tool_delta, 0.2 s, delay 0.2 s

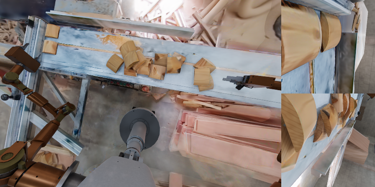R 471 617 99, -88 39 26, -41 -91 -3, 80. L -863 645 337, -5 47 88, 9 -88 47, 82. Base. Head 12 46. Camera 762, -8 100 2, 100 8 0

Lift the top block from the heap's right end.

R501480509484498500493 L500500500500500500498 B500500500 E500500
